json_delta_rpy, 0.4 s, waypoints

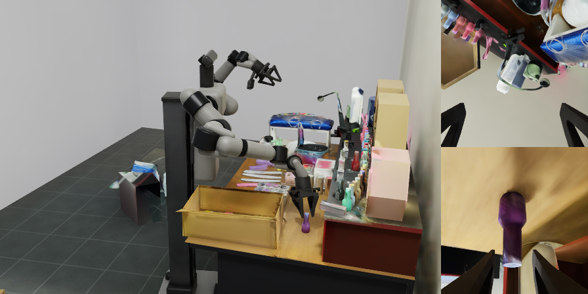R 450 -417 72, 16 -47 -87, 95 32 1, 35. L 322 253 409, 79 2 -61, -33 85 -41, 90. Base. Camera 309 -1974 890, -10 93 -34, 99 11 0

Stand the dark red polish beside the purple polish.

{"right": {"position": {"x": -3.8, "y": 44.3, "z": 126.7}, "rotation": {"roll": 1.3, "pitch": 1.3, "yaw": 5.3}, "grip": 0.40}}
